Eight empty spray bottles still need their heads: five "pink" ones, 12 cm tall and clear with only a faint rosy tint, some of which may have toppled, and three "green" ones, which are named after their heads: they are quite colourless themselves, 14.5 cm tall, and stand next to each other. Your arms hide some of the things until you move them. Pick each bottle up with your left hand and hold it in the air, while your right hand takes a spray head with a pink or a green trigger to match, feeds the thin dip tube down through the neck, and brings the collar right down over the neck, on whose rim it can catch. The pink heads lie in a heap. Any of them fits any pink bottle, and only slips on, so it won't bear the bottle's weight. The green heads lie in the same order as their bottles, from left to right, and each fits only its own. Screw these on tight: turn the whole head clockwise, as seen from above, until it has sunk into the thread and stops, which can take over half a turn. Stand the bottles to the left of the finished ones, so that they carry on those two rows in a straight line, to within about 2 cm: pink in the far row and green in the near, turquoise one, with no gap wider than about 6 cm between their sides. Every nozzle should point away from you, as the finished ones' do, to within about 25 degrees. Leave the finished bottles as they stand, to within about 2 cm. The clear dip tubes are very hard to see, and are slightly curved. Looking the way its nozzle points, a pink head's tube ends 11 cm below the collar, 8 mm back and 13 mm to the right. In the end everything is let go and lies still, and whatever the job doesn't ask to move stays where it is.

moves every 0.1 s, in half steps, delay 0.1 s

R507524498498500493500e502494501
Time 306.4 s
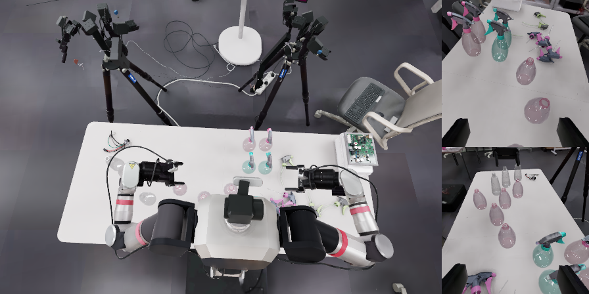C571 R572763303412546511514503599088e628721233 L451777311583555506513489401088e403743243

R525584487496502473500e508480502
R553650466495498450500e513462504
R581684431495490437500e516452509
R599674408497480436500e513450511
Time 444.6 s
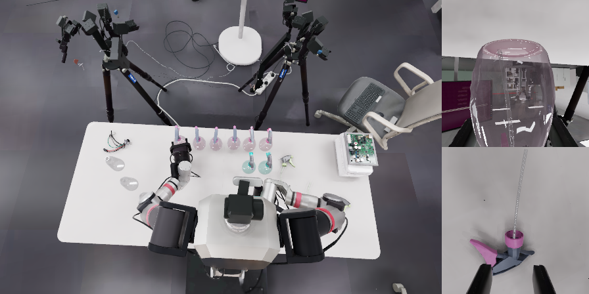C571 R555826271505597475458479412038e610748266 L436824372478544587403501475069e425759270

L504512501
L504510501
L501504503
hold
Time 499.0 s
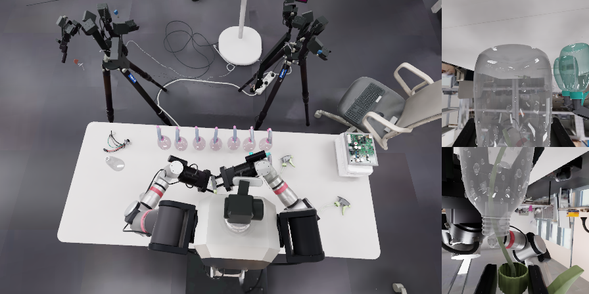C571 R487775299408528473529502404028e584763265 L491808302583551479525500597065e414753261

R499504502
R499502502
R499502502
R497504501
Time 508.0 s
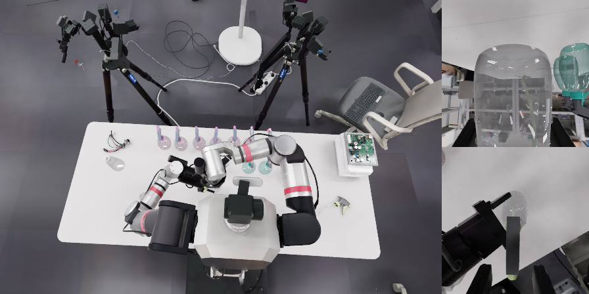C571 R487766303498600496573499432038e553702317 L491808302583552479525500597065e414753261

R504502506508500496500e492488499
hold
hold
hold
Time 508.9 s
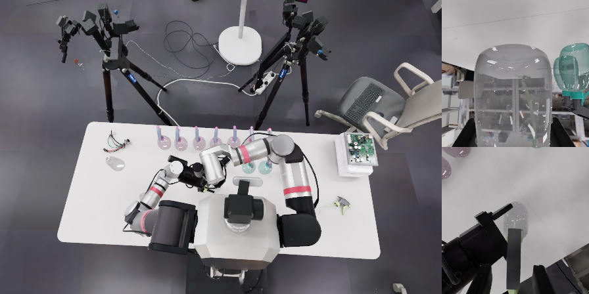C571 R488769304499600500573500432038e551701317 L491808302583552479525500597065e414753261

R500516500
R503516499498502499500
R501514498
R500514500
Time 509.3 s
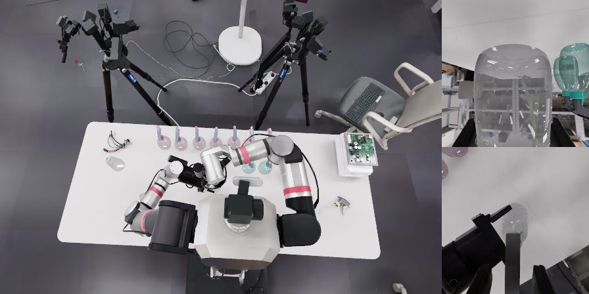C571 R489772304500600499573500431038e551702317 L491808302583552479525500597065e414753261

R500514500
R500512500
R499512497
R499510497
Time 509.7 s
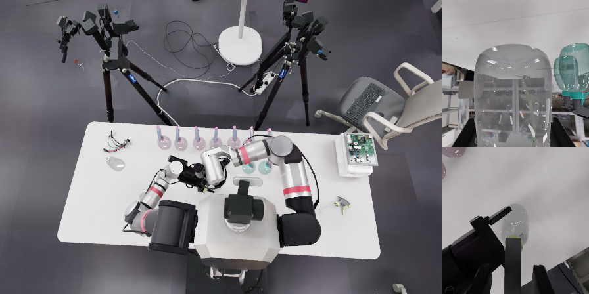C571 R489774304499600499572500431038e551703316 L491808302583552479525500597065e414753261

R501510498
R500508500
R498508499
R498508499
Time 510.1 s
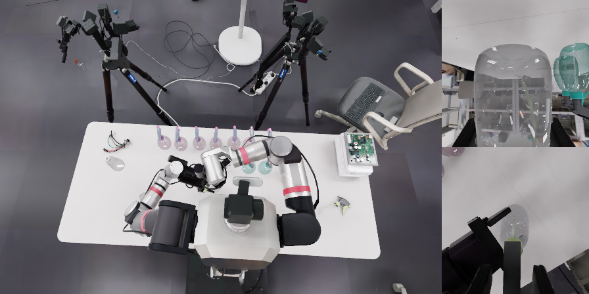C571 R489776304500600499572500431038e551704316 L491808302583552479525500597065e414753261

R499506497e498492499
R501506498500500500493e498492499
R500504500500500500493
R500506500
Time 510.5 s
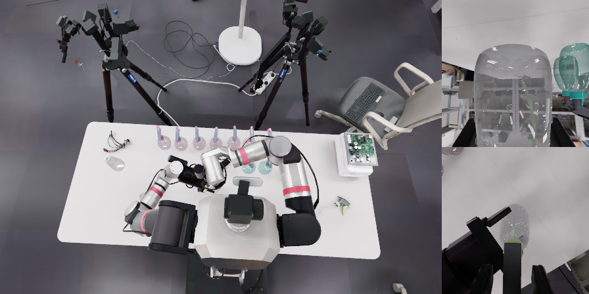C571 R489777304499600499572500431033e551703316 L491808302583552479525500597065e414753261

R500506500
R500508500
R500508500
R499506497
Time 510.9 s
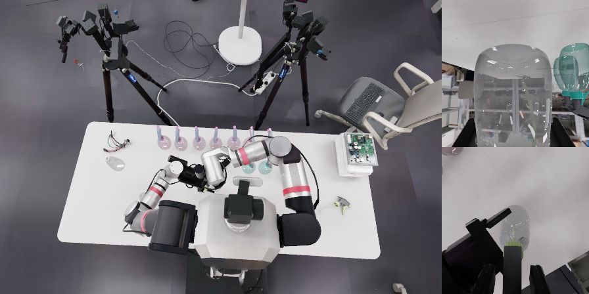C571 R489778304499600499572500431032e551704316 L491808302583552479525500597065e414753261

R499506497
R498506499
R500504500500500500492
R501502498500500500492
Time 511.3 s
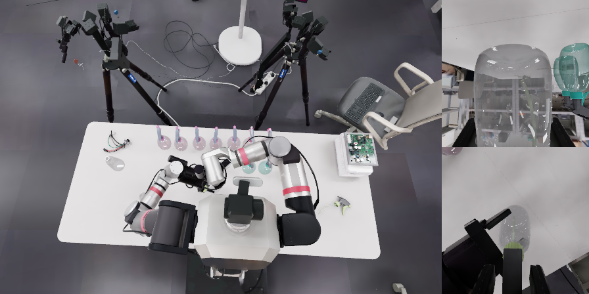C571 R489779304499600499572500431029e551704316 L491808302583552479525500597065e414753261

R499500497500500500491
R499500497500500500494
hold
hold
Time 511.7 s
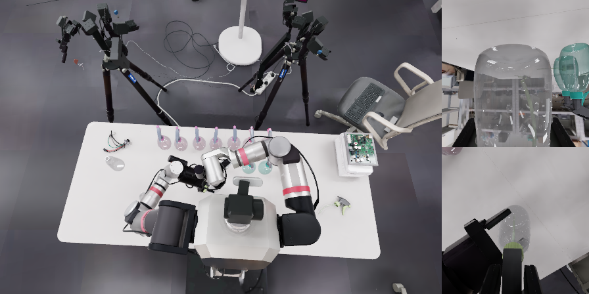C571 R489779304499600499572500431020e551704316 L491808302583552479525500597065e414753261

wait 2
R500500500500454500500
R500500500500406500500
R500500500500394500500
R500500500500396500500
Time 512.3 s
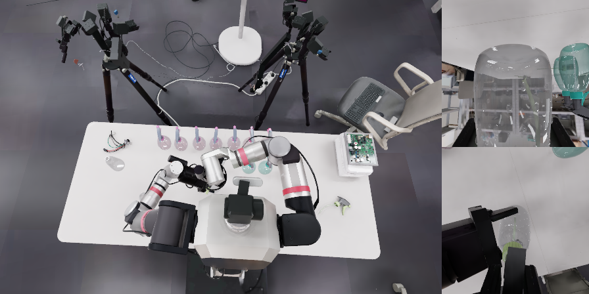C571 R489779304500600499598500480020e550704316 L491808302583552479525500597065e414753261

R500500500500396500500
R502502501501396498500
R502502501501396498500
R503502499498394499500
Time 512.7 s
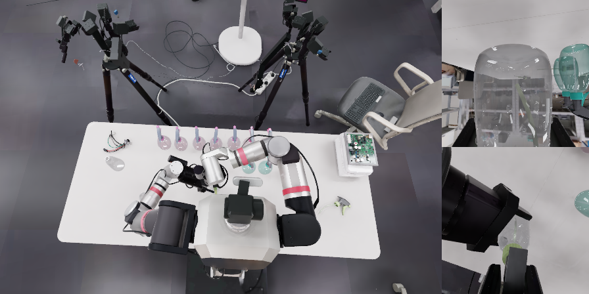C571 R489779304501600500583500556020e550702316 L491808302583552479525500597065e414753261

R500500500498394499500
R501500503500396500500
R499500502500396500500
R500500500500396500500
